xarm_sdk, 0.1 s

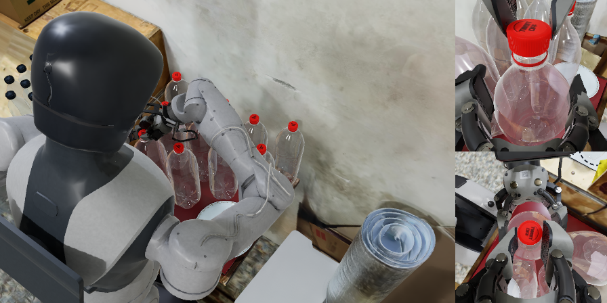R 294 172 335, -36 64 -68, 87 50 0, 28. L 296 170 268, 59 -81 -6, -81 -59 -1, 90. Camera -210 -459 1356, 47 31 -82, 55 -83 0
right.set_servo_cartesian([293.9, 171.9, 334.9, 179.6, -46.9, 120.0])
right.set_gripper_position(199)
left.set_servo_cartesian([296.0, 170.1, 268.1, -175.2, -86.3, -58.7])
left.set_gripper_position(633)

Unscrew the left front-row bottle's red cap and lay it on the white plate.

right.set_servo_cartesian([292.6, 173.2, 338.2, 179.5, -47.1, 120.3])
right.set_gripper_position(0)
left.set_servo_cartesian([295.9, 170.2, 265.0, -176.3, -85.9, -57.7])
left.set_gripper_position(519)
